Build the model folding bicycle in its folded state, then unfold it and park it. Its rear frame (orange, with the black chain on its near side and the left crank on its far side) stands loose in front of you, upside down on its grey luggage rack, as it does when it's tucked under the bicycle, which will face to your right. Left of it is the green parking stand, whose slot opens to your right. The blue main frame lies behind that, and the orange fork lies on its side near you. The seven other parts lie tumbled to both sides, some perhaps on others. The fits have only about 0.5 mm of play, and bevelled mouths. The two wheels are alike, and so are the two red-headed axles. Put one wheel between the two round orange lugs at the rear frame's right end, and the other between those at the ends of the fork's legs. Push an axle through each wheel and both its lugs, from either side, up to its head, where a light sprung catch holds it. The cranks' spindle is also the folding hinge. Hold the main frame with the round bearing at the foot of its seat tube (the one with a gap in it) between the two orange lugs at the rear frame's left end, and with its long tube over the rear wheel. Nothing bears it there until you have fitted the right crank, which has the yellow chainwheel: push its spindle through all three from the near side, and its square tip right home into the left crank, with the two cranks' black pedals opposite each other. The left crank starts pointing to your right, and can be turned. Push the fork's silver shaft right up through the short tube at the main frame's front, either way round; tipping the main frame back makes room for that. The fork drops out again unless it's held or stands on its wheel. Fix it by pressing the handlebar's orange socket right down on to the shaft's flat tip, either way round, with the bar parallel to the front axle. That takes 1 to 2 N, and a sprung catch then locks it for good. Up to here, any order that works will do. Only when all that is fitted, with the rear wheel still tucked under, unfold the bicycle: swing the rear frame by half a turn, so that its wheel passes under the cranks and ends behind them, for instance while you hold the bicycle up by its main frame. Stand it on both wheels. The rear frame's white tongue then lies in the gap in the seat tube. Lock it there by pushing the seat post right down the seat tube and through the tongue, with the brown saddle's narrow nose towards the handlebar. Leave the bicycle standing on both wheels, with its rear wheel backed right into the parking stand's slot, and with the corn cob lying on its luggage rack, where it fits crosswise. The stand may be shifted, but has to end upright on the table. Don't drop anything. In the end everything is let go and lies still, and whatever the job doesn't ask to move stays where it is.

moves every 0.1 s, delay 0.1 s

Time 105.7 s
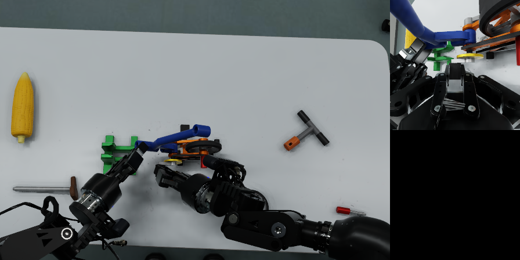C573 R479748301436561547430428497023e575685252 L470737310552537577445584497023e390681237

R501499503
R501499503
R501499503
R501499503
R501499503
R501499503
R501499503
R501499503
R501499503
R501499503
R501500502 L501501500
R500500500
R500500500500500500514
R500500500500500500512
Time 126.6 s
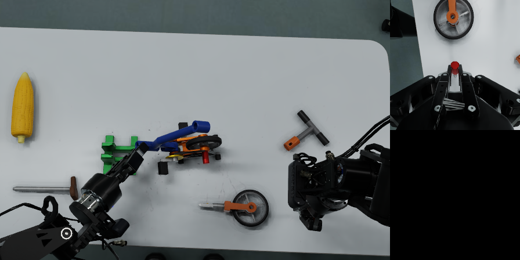C573 R556743277479598496492494401015e584626255 L470738310553537577446584497023e390681236

R481493500502501518490
R480493500502500518490
R481493500502500518490
R480493500503500518490
R482494499502501517490e507512498
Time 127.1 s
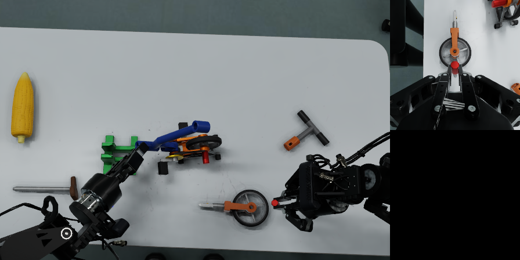C573 R544738277447585500494497400015e592630251 L470738310553537577446584497023e390681236

R485495499502501514490e504512500
R490497499501500510490
R491498499501500509490
R492499500501500508490
R493499500501501506490
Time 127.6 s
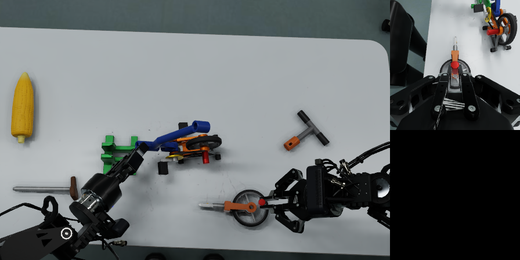C573 R536736277429570503495499400015e594636250 L470738310553537577446584497023e390681236

R494499500501500505490
R494499499501500506490e508512495
R496500499500500504490e509511494
R501503499
R502504500
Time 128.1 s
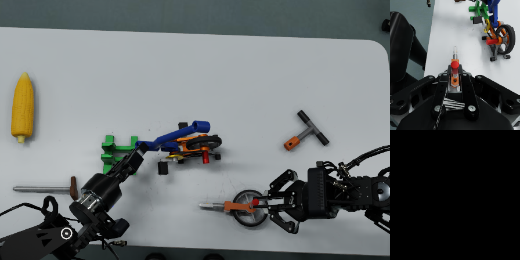C573 R533735277423564504495500400015e596641249 L470738310553537577446584497023e390681236

R502504500
R501504500
R500503500e504505497
Re504503496
R502500500
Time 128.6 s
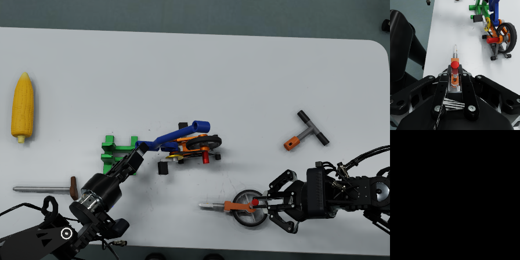C573 R533736278423564504495500400015e597642249 L470738310553537577446584497023e390681236

R502500499
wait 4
R501501500
R501502500
R501503500
R500503500
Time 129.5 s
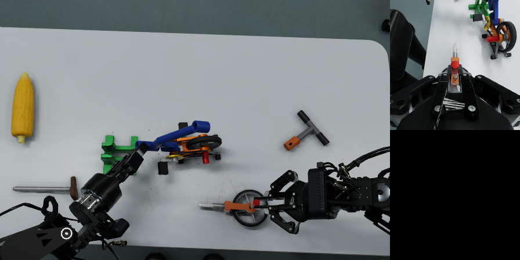C573 R534737277423564504494500400015e598643248 L470738310553537577446584497023e390681236

R500503500
R500503499
R500506499e503508497
R499509500e503511498
R501513500
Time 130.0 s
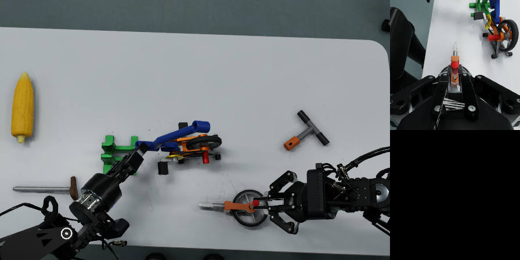C573 R534739277423564504495501400015e598645248 L470738310553537577446584497023e390681236

R500515499
R499510499
R499507499
R499508500
R499506499
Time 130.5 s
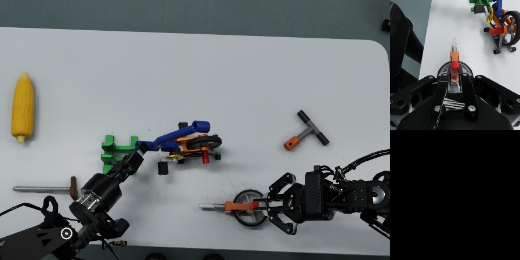C573 R534744277423564505494500400015e597649249 L470738310553537577446584497023e390681236

R499506499e502508497
R499507500e503510497
R500507499
R500507499
R499508500
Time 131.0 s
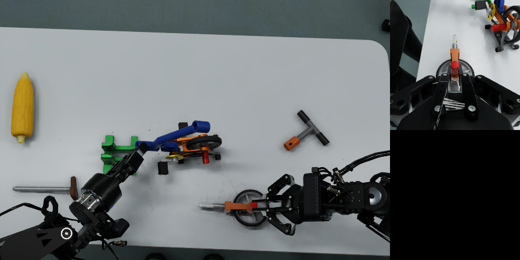C573 R534747277423564505494500400015e598653249 L470738310553537577446584497023e390681236

R499507500
R499504499
hold
hold
hold
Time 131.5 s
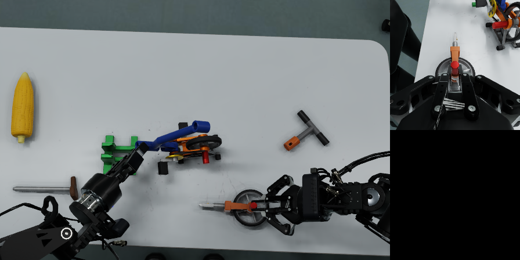C573 R534749277423564505495501400015e597654249 L470738310553537577446584497023e390681236

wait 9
R500501500500500500514
R500501500500500500509
R501501499500500499506
hold
hold
hold
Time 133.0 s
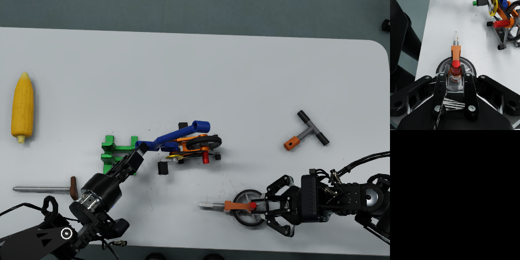C573 R534749277423564504495500400023e597654249 L470738310553537577446584497023e390681236

R506488501
R512478500
R515473502
R515473502
R509483502
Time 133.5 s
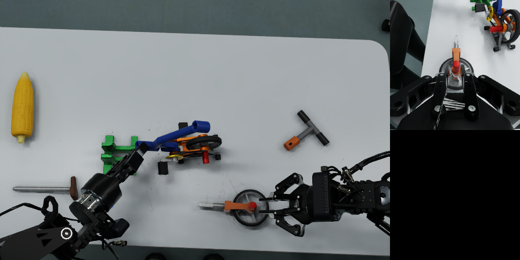C573 R538741277423564504495500400023e600648246 L470738310553537577446584497023e390681236

R503495501
hold
hold
hold
R495495500504503494500
R489490501509505488500
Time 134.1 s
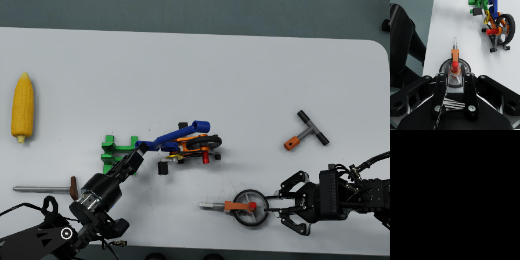C573 R539738277425566506494502400023e601645244 L470738310553537577446584497023e390681236

R482486502510505486508
R481489502508505485508
R479494500505504484509
R478498500502503483505
R477501499499501483505
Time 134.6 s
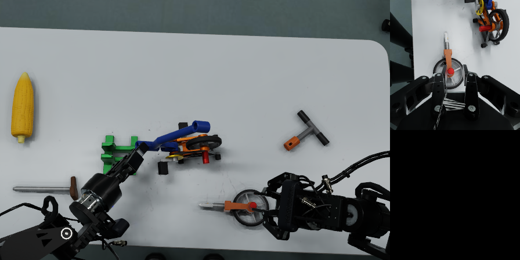C573 R532736279449584522485516402033e599635244 L470738310553537577446584497023e390681236

R479503499497499483500
R481505499496498482500
R482506500495498482500
R484507500495498483500
R486508501495497483500
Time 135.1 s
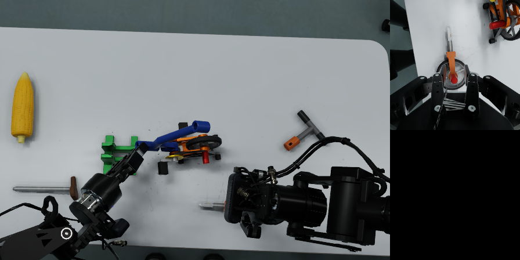C573 R525739278480597514487512401036e582633259 L470738310553537577446584497023e390681236

R490505501497497490500
R491505501497498492500
R495506499495499489500
R492506500496498489500e457496508
R494503501498498494500e469493503
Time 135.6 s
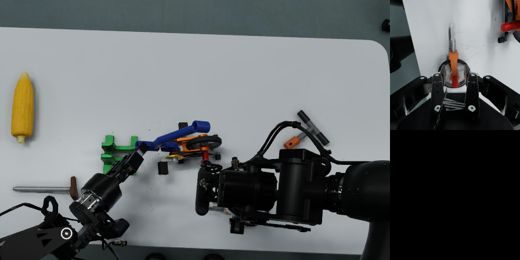C573 R522743278501600504491505401036e564634267 L470738310553537577446584497023e390681236

R495503502499498494500
R497505501497499491500
R495506500496498490500
R495505501497498492500e467501499
R496503500499499497500e480498498
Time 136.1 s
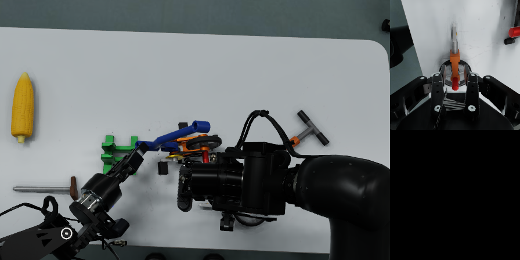C573 R520745278515599498493499400036e550634268 L470738310553537577446584497023e390681236

R498500502
hold
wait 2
R501508500
R501514500
R501515498
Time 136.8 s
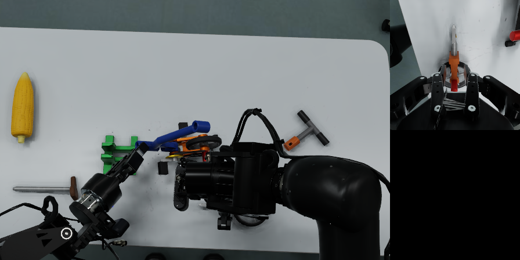C573 R519747279516599499494500400036e546635268 L470738310553537577446584497023e390681236

R501512499
R501509499
R500508499
R500508499
R501508500
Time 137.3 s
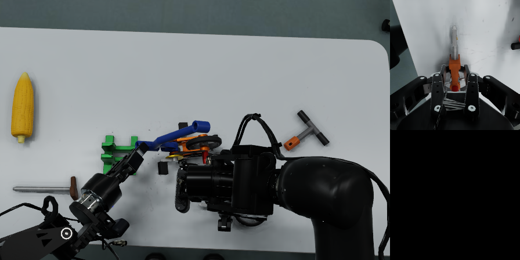C573 R520752278516599498494499400036e545639269 L470738310553537577446584497023e390681236

R501508500
R500506500
R500504499
R500502500500500500473
R500501500500500500473
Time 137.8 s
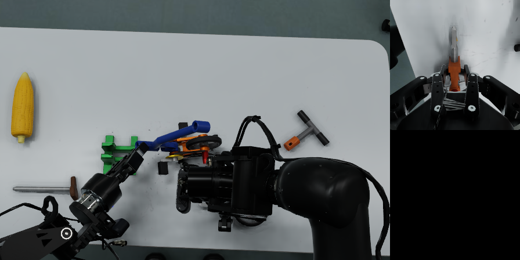C573 R520755279517599498494499400031e545641269 L470738310553537577446584497023e390681236

R499500500500500500483
R499500500500499500488
R500501500500499500488
R500501500500500500488
R500500500
